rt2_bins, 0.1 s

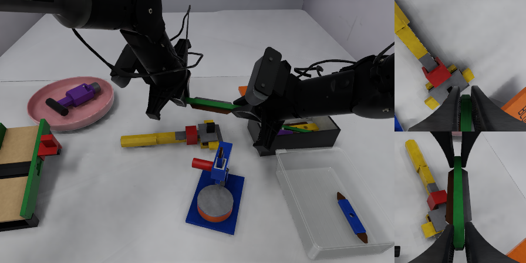R 390 -115 125, 56 62 -55, 83 -36 42, 10. L 445 -6 112, 34 -27 -90, 83 -37 42, 10. Camera -2 -16 427, 74 -4 -67, -5 -100 0

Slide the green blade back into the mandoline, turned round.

0 127 128 128 128 128 128 255 128 128 128 128 128 128 192
